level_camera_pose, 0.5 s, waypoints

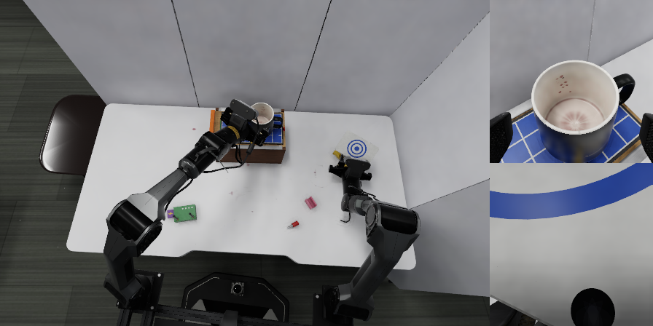R 383 949 398, 20 43 88, 98 0 -22, 43. L 27 758 449, 49 56 67, 80 0 -59, 100. Camera 996, 0 93 38, 100 0 0
R596737350520543588598500478043 L507690362549556567580500441100

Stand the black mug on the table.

R593730342520540589598501478044 L507690362549555567581500441100
